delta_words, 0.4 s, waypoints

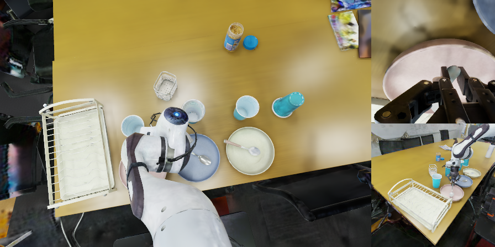R -138 803 29, -30 91 -30, 64 -4 -77, 18. Camera 864, -2 98 22, 100 2 0

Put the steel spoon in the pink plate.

R left 11 down 12 near 1 tipaway 1 ccw 2 tipleft 2 close 17
